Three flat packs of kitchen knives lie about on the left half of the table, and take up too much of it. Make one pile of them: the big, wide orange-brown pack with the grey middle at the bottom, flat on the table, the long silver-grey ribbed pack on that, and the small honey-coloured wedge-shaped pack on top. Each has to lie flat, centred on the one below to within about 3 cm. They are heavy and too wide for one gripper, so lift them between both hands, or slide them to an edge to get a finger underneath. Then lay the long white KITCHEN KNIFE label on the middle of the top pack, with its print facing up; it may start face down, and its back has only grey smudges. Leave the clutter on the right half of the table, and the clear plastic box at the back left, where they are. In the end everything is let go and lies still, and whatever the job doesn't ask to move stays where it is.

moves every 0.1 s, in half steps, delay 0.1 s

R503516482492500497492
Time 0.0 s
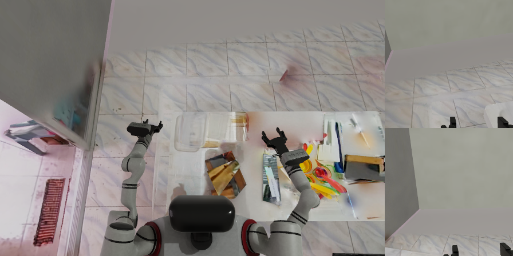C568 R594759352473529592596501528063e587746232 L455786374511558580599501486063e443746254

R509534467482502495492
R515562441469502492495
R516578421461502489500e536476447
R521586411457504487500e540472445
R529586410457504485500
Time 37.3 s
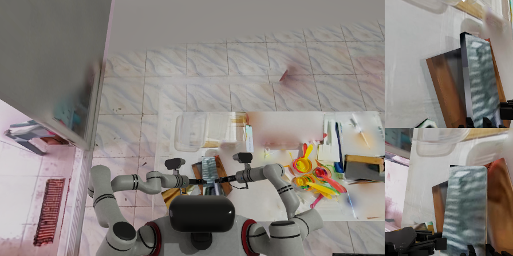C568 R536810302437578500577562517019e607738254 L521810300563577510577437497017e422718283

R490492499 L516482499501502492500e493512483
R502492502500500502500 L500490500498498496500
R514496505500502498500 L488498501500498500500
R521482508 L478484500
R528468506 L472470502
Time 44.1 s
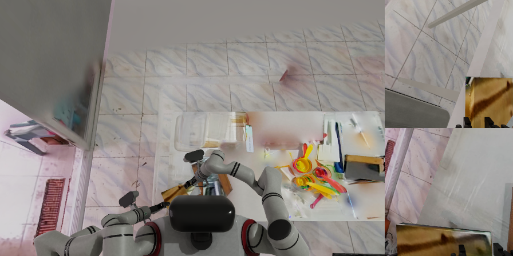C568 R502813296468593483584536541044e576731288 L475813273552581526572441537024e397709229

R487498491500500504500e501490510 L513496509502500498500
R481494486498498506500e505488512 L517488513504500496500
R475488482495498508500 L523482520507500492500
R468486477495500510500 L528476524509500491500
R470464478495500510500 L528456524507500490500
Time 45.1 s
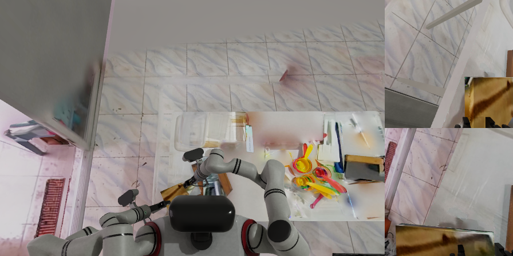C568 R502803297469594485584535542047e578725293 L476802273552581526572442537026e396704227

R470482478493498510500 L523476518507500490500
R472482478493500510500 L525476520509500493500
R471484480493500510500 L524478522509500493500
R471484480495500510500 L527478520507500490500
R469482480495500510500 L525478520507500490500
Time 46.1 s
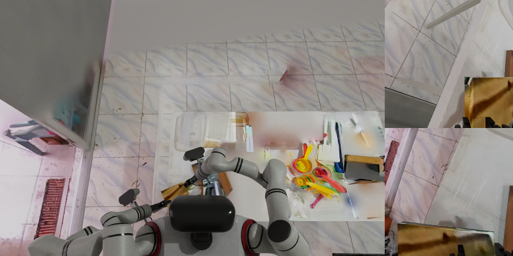C568 R505802298469594484583535543047e582724293 L479802275552582526572442538026e399710227

R551486516493500510500 L602476554509500491500
R559486521493502508500 L610472559509500491500
R559486521493502508500 L610472559507502490500
R559486521493502508500 L610472559507502490500
R559488521493502508500 L608474558509502491500e583580545
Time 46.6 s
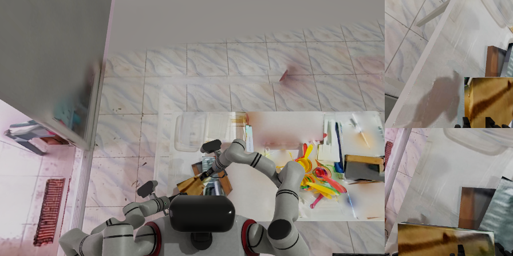C568 R526802308468593484583536543047e594721291 L500802285552582526572442538026e412730233

R551488518493502508500 L600474554509502491500e583566537
R545488514493502508500 L594474549507500492500
R520498504493502508500 L571486540507500492500
R498508494493502508500 L550496528507500490500
R479506486495500510500 L531498520507500492500
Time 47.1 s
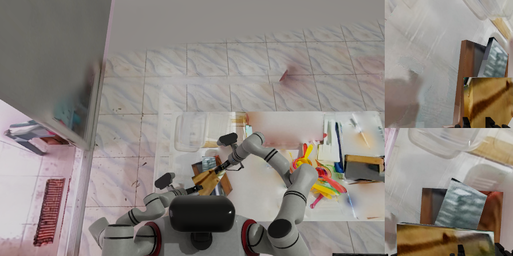C568 R541804315469594484583535542047e601719289 L515804292552581527572441537026e427742240

R473504482495500508500 L525492516507500492500
R479500486496500506500 L517488509505500492500
R487496491 L512486505502500494500
R498496498498500502500 L500492500502502498500
R510496507500500498500 L490500493500502500500
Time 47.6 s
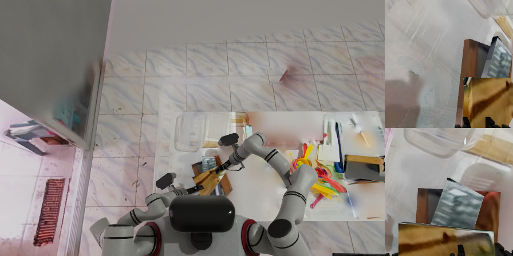C568 R541806315467593483583537541047e601719289 L515805292552581527572441537026e427742240

R517476511 L485480489
R523456512e516486499 L477462484
R513466509e512494497 L485474491
R506490504 L490498495
L496504496
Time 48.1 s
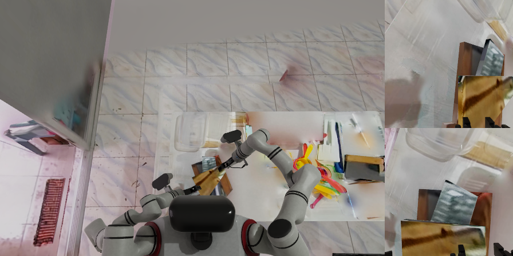C568 R544800316468593483583536542045e603717289 L512800290553580527572441536025e423740239

hold
hold
hold
R515502519504506498510 L492500499
R529506536508512495510 L486500503
R551512564515520489507 L479496508
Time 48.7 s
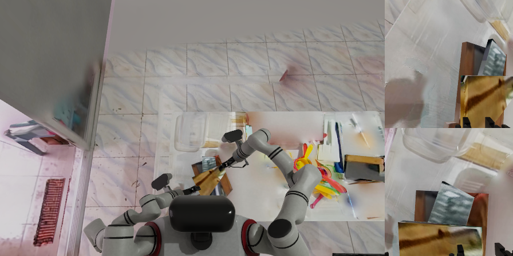C568 R547801320470594487586533540054e603717289 L510800290552581526572441537025e422739239

R562516581517526487500 L475492510
R571518592519528485500 L469492510
R573518592519528483500 L469494510
R573518594521528484500 L469494512
R573518594521526484500 L469492512
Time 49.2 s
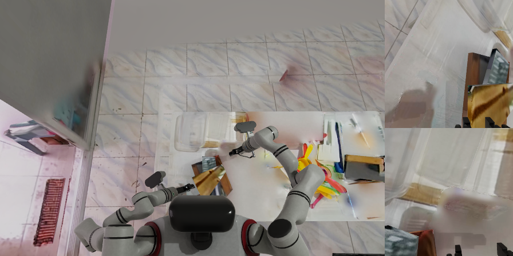C568 R565806343482598510597515520055e604716289 L503799292552581526572441537025e415735240

R570518584519524485500 L469492510
R560516579517524485500 L473492510
R547514564513520489500 L477494508
R534512553511514491500 L481496509
R523508534508508495500 L488498505e496496498
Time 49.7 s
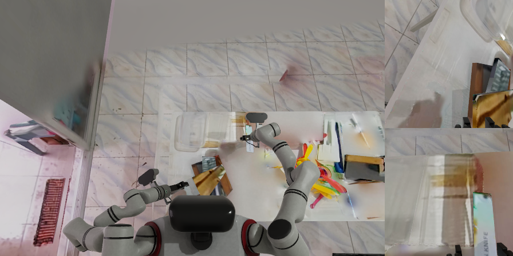C568 R581810361498597525600502501055e601715292 L496797294553581526572441537025e410730240

R512506523506504496500 L492498505e500500496
R505504510
hold
R496502500
hold
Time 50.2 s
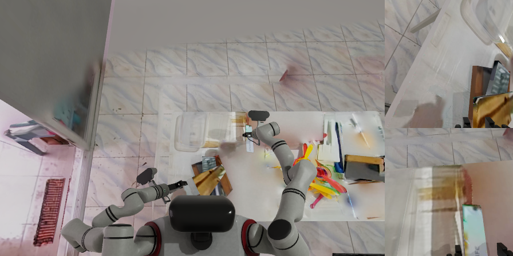C568 R583810364500596528600501499055e599716293 L495797295553581527572441537025e409729240

hold
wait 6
R502504500500498500500
R504510500500496500500
R504516498498496500500
R504516498
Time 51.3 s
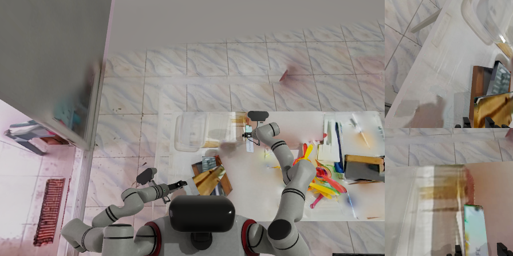C568 R584812364500596527600500502055e598716293 L495797295553581527572441537025e409729240

R500510500500498500500
R498510502
R500514500
R502512498
R500506500
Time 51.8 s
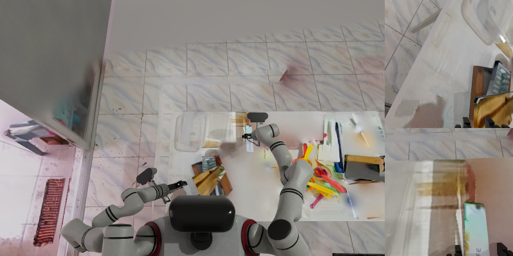C568 R584815364499596528600500503055e597717293 L495797295553581527572441537025e409729240

R500506500
R500508500
R500500500
R500500500
hold
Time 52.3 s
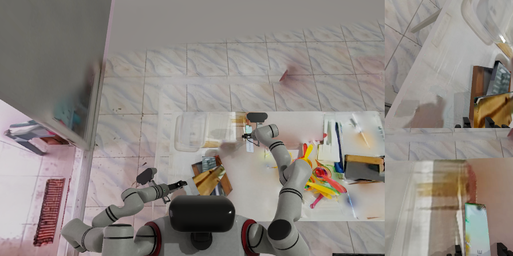C568 R583816365499596528600500503055e596718293 L495797295553581527572441537025e409729240

R500498500
R500498498
R500500498500500500471
R502502500500500500471
R504502498500500500482
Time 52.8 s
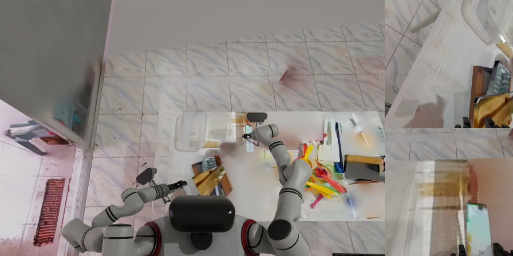C568 R583816365499596528600500503035e596718293 L495797295553581527572441537025e409729240

R502500498500500500492
R502500498500500500492
R504500498500502500492
R504476498
R504450498
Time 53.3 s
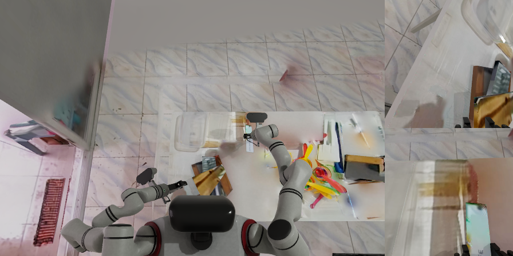C568 R582814364499596528600501503035e597717293 L495797295553581527572441537025e409729240

R508464503
R512490501
R504500498
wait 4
R493476489
R484452479
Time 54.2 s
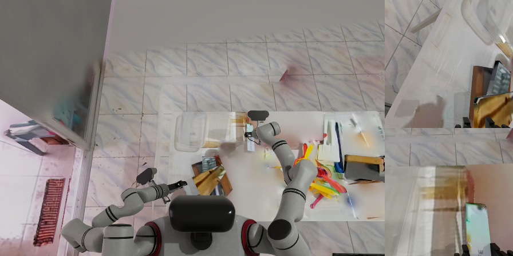C568 R582808363499596528600500502035e600715292 L495797295553581527572441537025e409729240

R464448453500508498490
R447454428500520498490
R429478408498526498490
R427496404498534496490
R416506399498534498490
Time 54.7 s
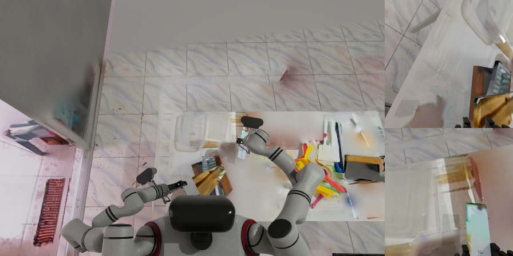C568 R567799345506596527598501478035e601717290 L495797295553581527572441537025e409729240

R411502401500534498490
R411502401500534498490e416560494
R407502401498532500490e403560488
R405502400498534502490
R407500403500534500490
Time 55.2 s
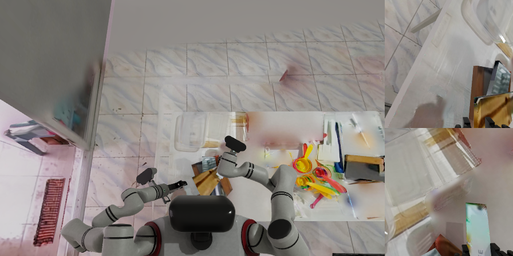C568 R545799320515596523583500444035e583728289 L495797295553581527572441537025e409729240

R420500414500526500490
R431500426498522500490e426504496
R456510452498516500490e454492504
R470520470500506500490
R487524485
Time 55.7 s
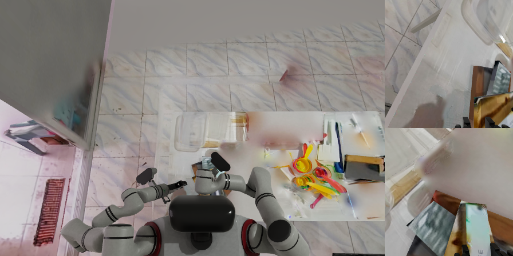C568 R531801305520596520570500429035e566732287 L495797295553581527572441537025e409729240

R492524493e499490510
R500514500e503486514
R502504502
hold
hold
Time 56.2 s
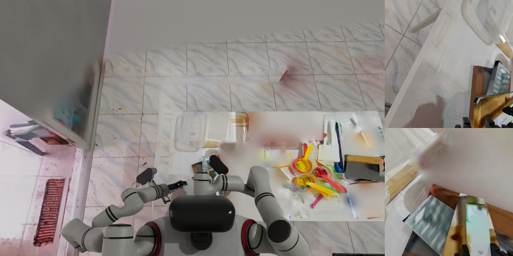C568 R530804303519596520570500428035e566731288 L495797295553581527572441537025e409729240

hold
R500500500500500500515
R500500500500500500515
R500500500500500500511
Re500472526
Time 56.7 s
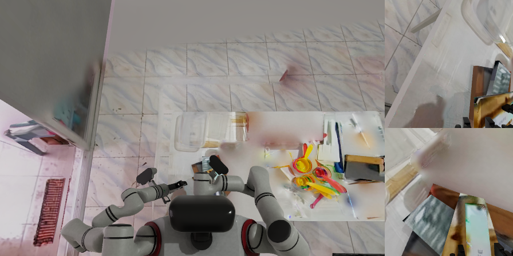C568 R530804303519596520570501429048e566730289 L495797295553581527572441537025e409729240

R500480502e499462536
R503460508
R512448523
R523442536
R527450540e525446540
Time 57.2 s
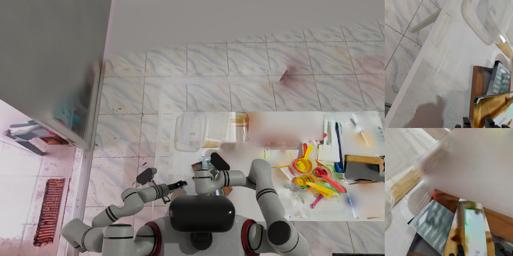C568 R532795307519596519570500429048e567723294 L495797295553581527572441537025e409729240

R525460534e525444538
R518472527
R509480519
R501490508
R500494504e502488506
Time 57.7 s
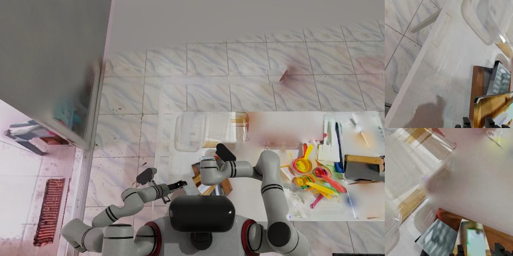C568 R536789312520596520570500428048e572716300 L495797295553581527572441537025e409729240

R500498500e500490506
hold
hold
hold
hold
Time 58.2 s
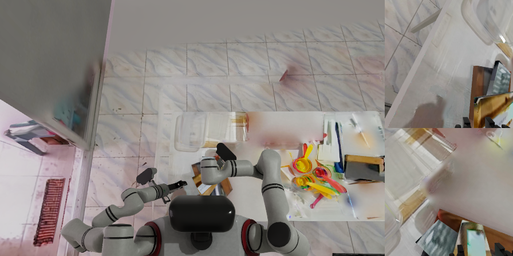C568 R536789312519596519570500428048e572715300 L495797295553581527572441537025e409729240

hold
hold
hold
hold
hold
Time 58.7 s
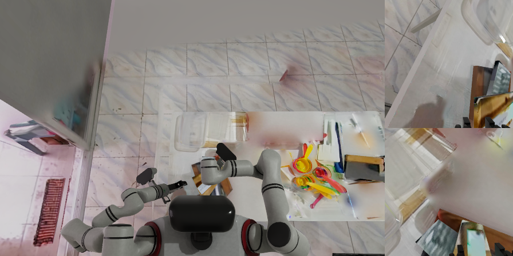C568 R536789312519596520570500428048e572715300 L495797295553581527572441537025e409729240

hold
hold
hold
hold
hold
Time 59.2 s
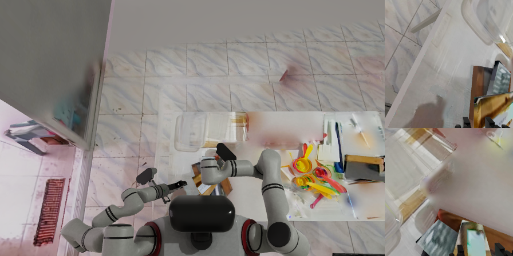C568 R536789312519596520570501428048e572715300 L495797295553581527572441537025e409729240

done
